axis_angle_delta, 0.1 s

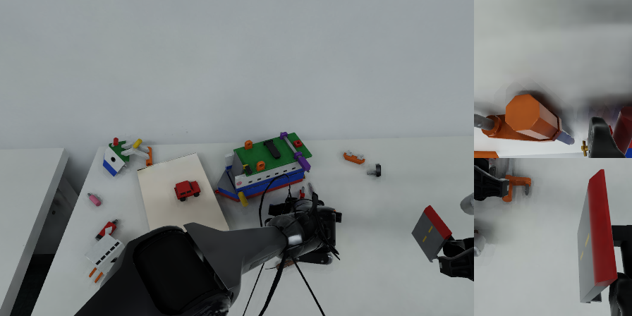R 232 -276 174, 61 5 -79, 8 -100 0, 11. L 409 -96 18, 66 -12 -74, 18 98 0, 26. Camera 37 36 585, 68 1 -73, -1 -100 -3

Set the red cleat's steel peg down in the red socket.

right position: 0.0 0.0 0.0; rotation: -0.31 0.90 0.32 0.1; gripper: 0.0
left position: 0.3 -0.1 0.2; rotation: -0.88 -0.40 -0.27 0.9; gripper: 2.6
